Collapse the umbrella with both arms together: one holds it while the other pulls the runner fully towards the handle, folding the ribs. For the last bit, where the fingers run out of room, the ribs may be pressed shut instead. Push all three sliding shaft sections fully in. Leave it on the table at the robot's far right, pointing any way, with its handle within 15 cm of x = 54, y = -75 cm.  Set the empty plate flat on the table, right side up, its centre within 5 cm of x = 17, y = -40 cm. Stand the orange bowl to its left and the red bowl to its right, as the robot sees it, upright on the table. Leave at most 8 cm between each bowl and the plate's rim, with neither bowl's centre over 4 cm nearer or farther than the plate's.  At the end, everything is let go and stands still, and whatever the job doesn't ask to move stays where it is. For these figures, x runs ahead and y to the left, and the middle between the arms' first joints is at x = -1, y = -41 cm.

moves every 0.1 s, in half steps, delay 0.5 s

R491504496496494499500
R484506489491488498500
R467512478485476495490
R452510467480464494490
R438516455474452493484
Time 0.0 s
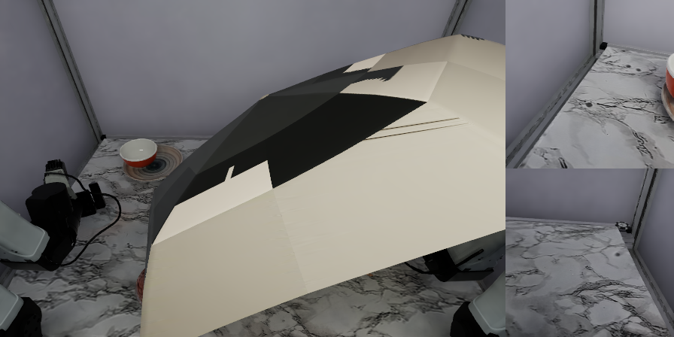C541 R602635387513515598599488488095 L384636387466521592594496535095

R428530445466444493490
R421544432460440492485
R417556423454436493490
R415560413450434496485
R416558407449434500490
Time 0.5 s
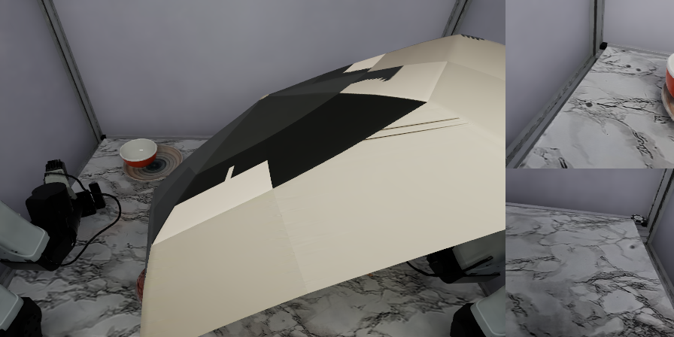C541 R598635384504521598599486499085 L384636387466521592594496535095

R417546401451434502489
R419528400454434505494
R428518398459434500495
R436518395460436496500
R449524398465440489500
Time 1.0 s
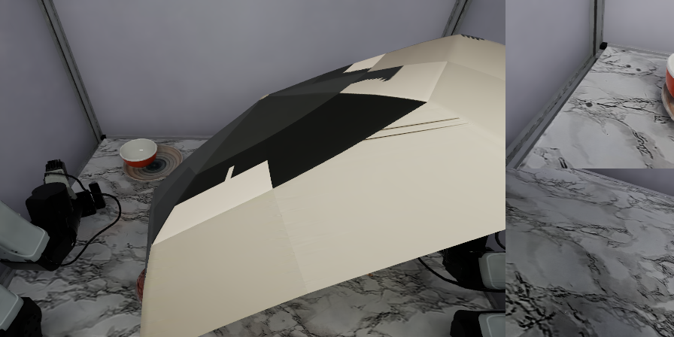C541 R586638373474539589593485534062 L384636387466521592594496535095

R458522402470444484500
R470516420478452484500
R475506436485460487500
R482494461493472493500
R485486478498480498500
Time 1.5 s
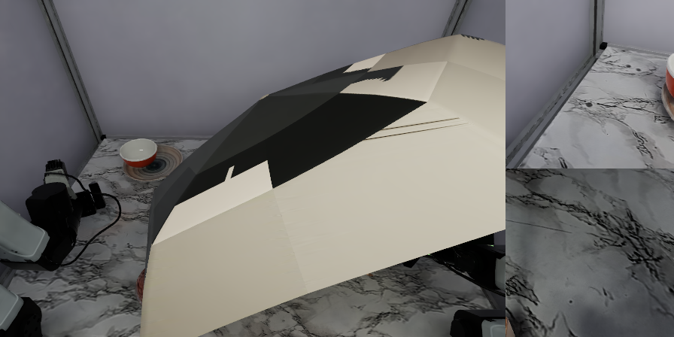C541 R575644356448559562575497566053 L384636387466521592594496535095

R489478494502488502500
R488476500505490503500
R489474504505492505500
R487472507505494505500
R489476506505494505500
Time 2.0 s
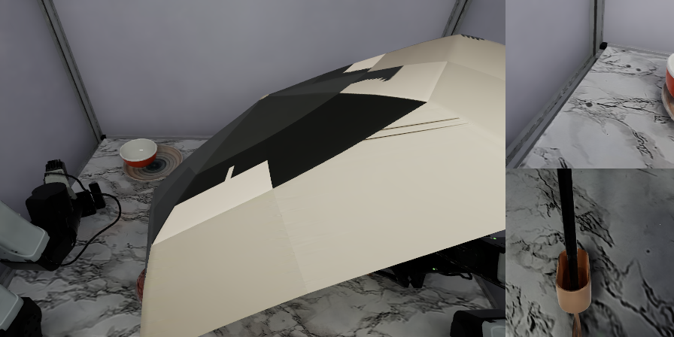C541 R572650344444572540559501581053 L384636387466521592594496535095

R490484502503496504500
R496494499
hold
hold
hold
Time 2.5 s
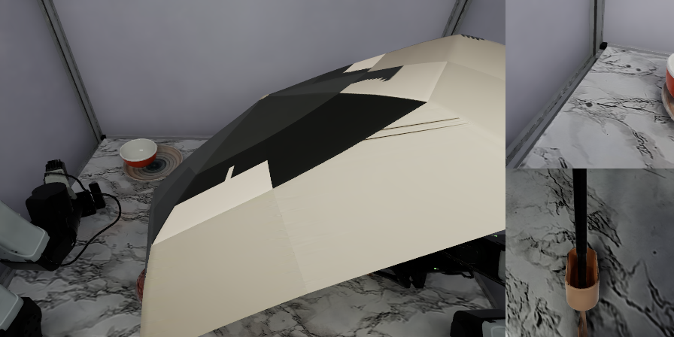C541 R571649344443572539557500582053 L384636387466521592594496535095

hold
R496506503
R491510506
R482522510
R477532517
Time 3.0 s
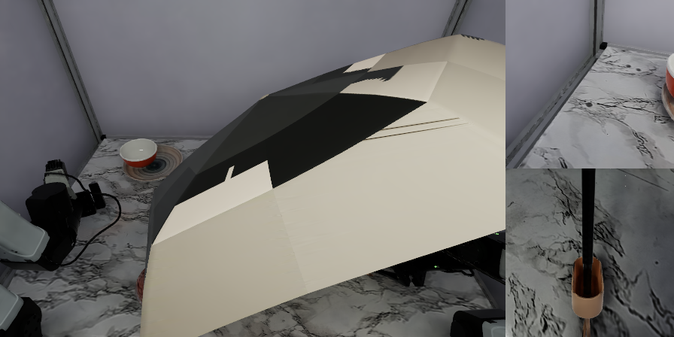C541 R570648344441571538555500583053 L384636387466521592594496535095

R478542521500506498500
R484554520497510496500
R488556521499512496500
R489550525502512498500
R491540524504512497500
R495534524505512497500
R501526516505512497494
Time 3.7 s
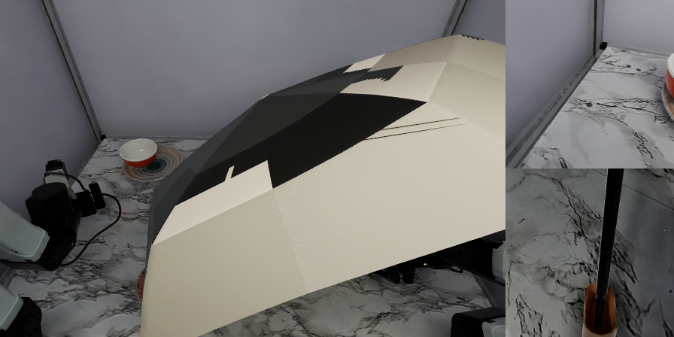C541 R565649345438570536550500586053 L384636387466521592594496535095

R508522509504512497494
R513520504501512496500
R514522497499510496500
R513524495497508495500
R513524493497508495500
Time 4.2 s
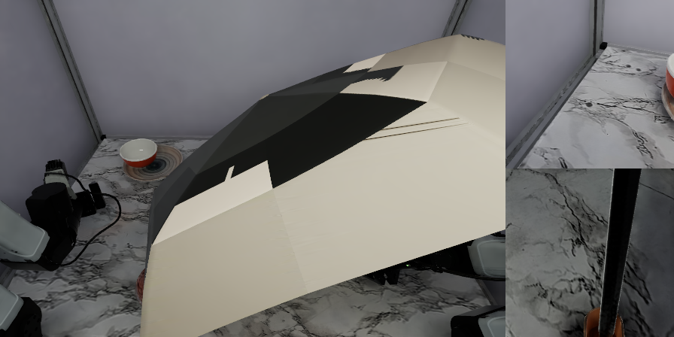C541 R560655348438571535551502586052 L384636387466521592594496535095

R513522493497506495460
R507514496499504496460
R504506499500502498468
R504506499500502498479
R504506499500502498479
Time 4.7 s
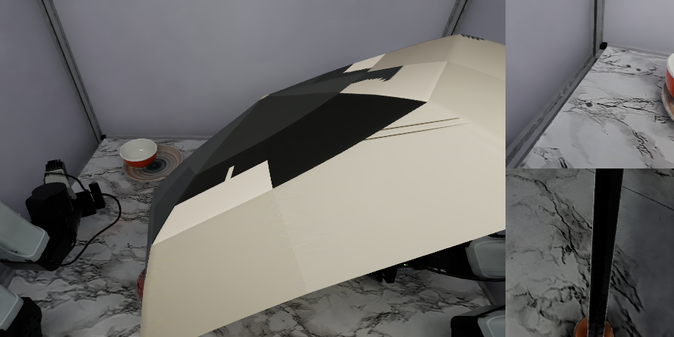C541 R560655349439570538553500585048 L384636387466521592594496535095

R504506499500502498479
R504504497
R502504498
R501504496
R501504496
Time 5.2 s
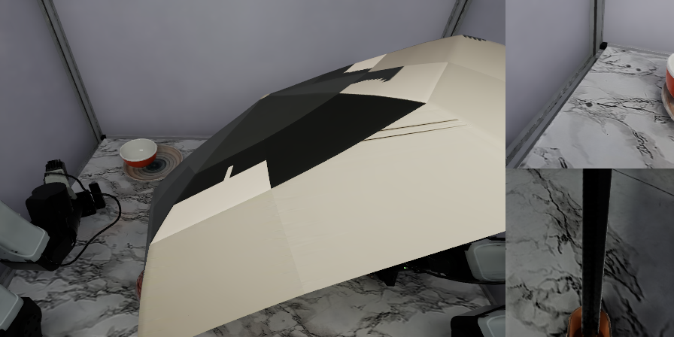C541 R561657349441571539555500584022 L384636387466521592594496535095

R501504496
R501504496
R501504496
R501504496
R501504496
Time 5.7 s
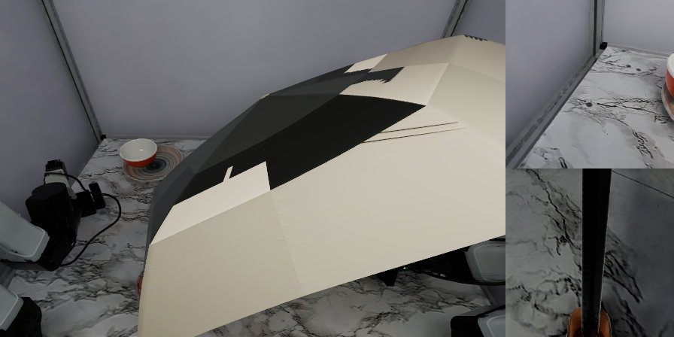C541 R561657349441570539555500584022 L384636387466521592594496535095

R501504496
R501504496
R501504496
R501504496
R501498496
R501494496
R499486496
R497480496496500503490
R488468500497502505490
R479458506495504507490
R464450511494508511490
R452444516491512518490
R443440520490516522490
R436436525491522524490
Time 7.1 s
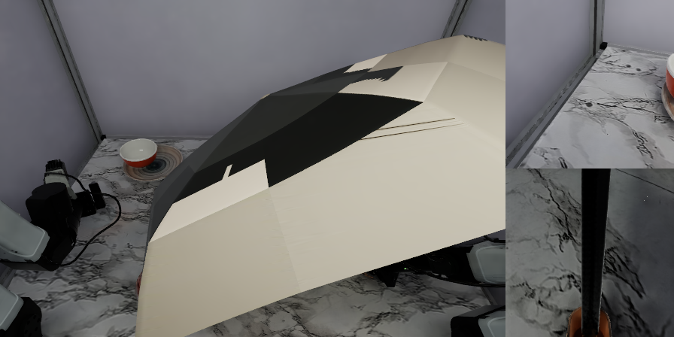C541 R561657348441571539556500583022 L384636387466521592594496535095

R435434530493526524490
R436434535495532524490
R441436542496536521490
R446438548498540519490
R453440550499542516490
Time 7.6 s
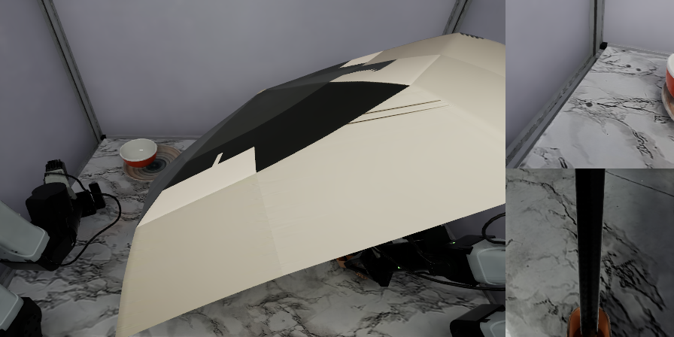C541 R556655347442572538559506580022 L384636387466521592594496535095

R457442550503544514490
R461444549504544511490
R460444547506544511490
R460444545506544509490
R462444542508542509490
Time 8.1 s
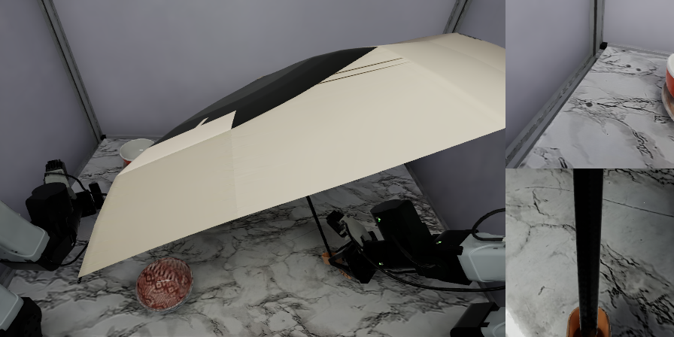C541 R547651347444572540568513572022 L384636387466521592594496535095

R459444541509542506490
R460444537509542504490
R456442533511540504490
R460444533512540500490
R459446529513540495490
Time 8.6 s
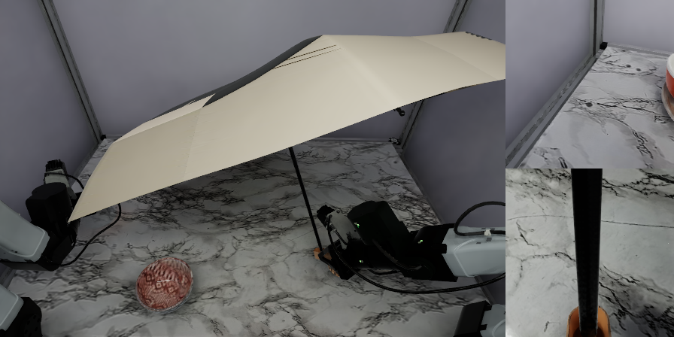C541 R542650349456575549581510557022 L384636387466521592594496535095

R458446525513540493490
R453446520513540493490
R452450514513540491490
R449450512513540493490 L518490507504506497500
R447450509515538495490 L537482511507510496500
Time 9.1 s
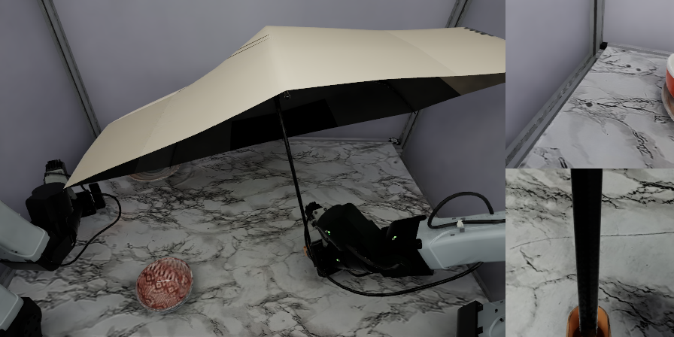C541 R535648349469577556591506542022 L384636387466521592594496535095

R455450509516536499490 L571462520514520491493
R459450508516534501490 L604442528522528485493
R468450515517530503490 L628418535531534480489
R465442519520526508490 L639398541536536474493
R472440524522518508490 L648386544537538470490
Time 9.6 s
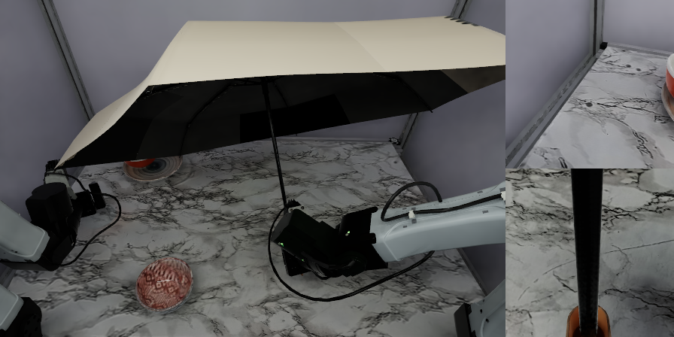C541 R523645348484577562597500526022 L384637387467521592594496535095

R484446522521510504490 L655378540538540468494
R488450523519506502490 L652376535536540464490
R485446527520506506490 L653380528531542463493
R482444530520506510490 L654382526529542461489
R480444531520506510490 L658388523525544460493
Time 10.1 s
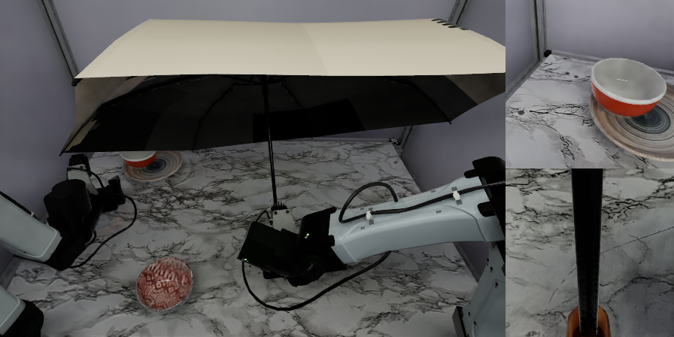C541 R516645345495577563599498511022 L404631391486515598598486516081

R479446529520506510490 L659398519521544461490
R485456526518506509490 L658402513519546462494
R495472517513504505490 L658398507517546462491
R502486510507502503490 L660394502516546460495
R501494504 L659392500516548460495
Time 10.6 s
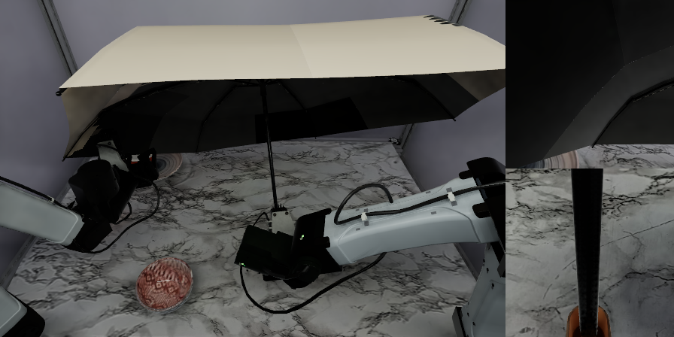C541 R517644344498577564599494510022 L433612398512497599594467488066

L659394498515548462500
L656398495512550467500
L657394491512552467500
L649398488511552471500
L640408488509550476500
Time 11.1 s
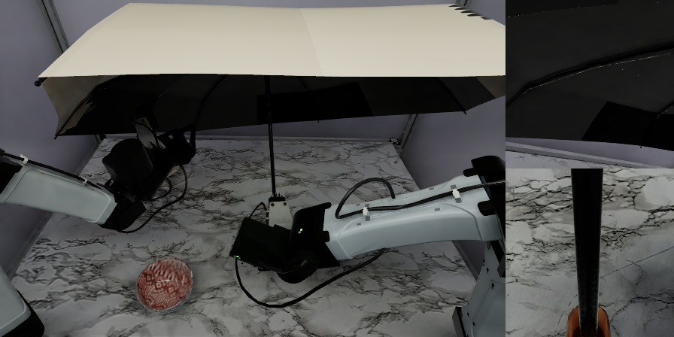C541 R515639348497571570600497507022 L462596401535482592578450461053

L616430487507542484500
L595446485504536489500
R504504497 L562466483503526493500
R504506497 L540478486502518498500
R503508495 L526486487500512500500
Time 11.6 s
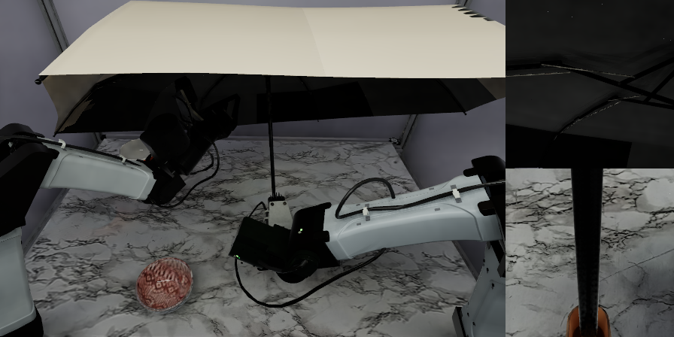C541 R514639348497571570600497507022 L487579402551466579554441440052

R503508495 L520486488502508500500
R503508495 L518482488502508498500
R504508497 L516480489504508497500
R504506497 L516482489504506497500
R502506498 L511490492
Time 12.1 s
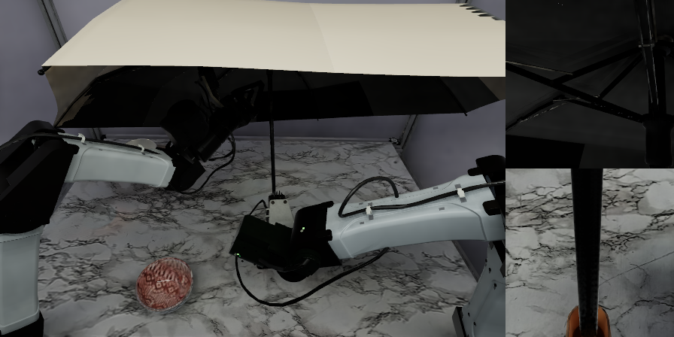C541 R514637348495571571600499507022 L502572402561460569538439431052

R500504498 L505498497
hold
L499502504
hold
hold
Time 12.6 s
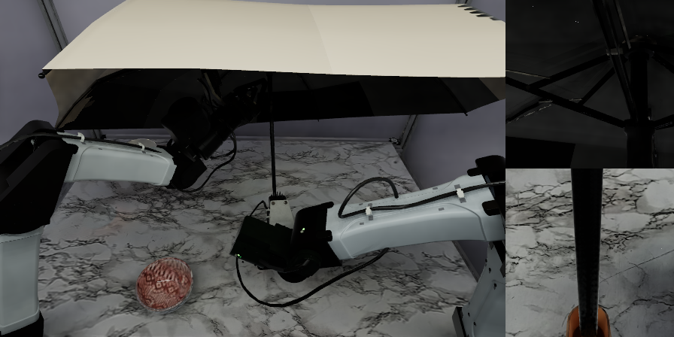C541 R514638348496571571600499507022 L503570401563459567536439429052

hold
hold
hold
hold
hold
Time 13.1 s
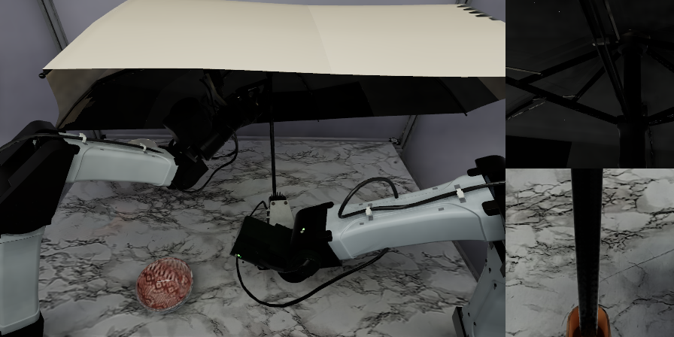C541 R514638348496571570600499507022 L504570401563459566535440429052

hold
L498494498
L497490495504498499500
L498482488509496496500
L497472484513494493500
L501466485515494493500
L506460489515494493500
L512464498511494496494
L516470507509494496494
L514478509506496499494
L515490511
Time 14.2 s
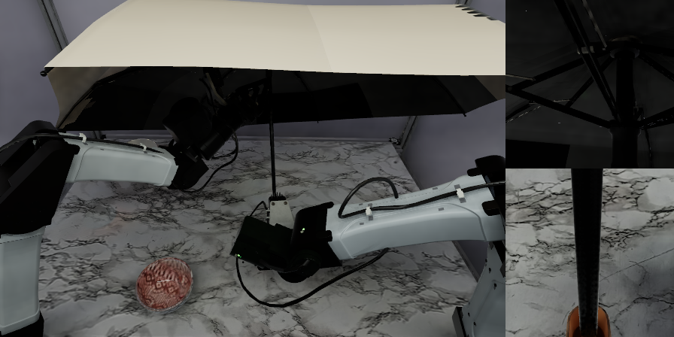C541 R514638348496571570600499507022 L504569400563458566535440428052

L511502506501498504491
L509506502499498504492
L506508501499498504495
L504508499
L504506499
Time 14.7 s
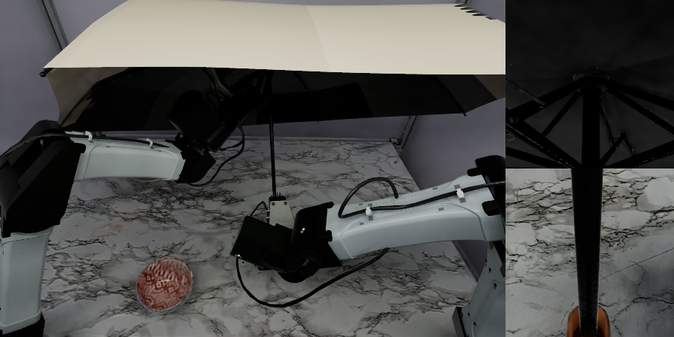C541 R514638348496571570600498507022 L506562401560452564534443425045

L504504499
L504504497500498502464
L502502498500498502464
L502502498500498500481
L502502498500498500484
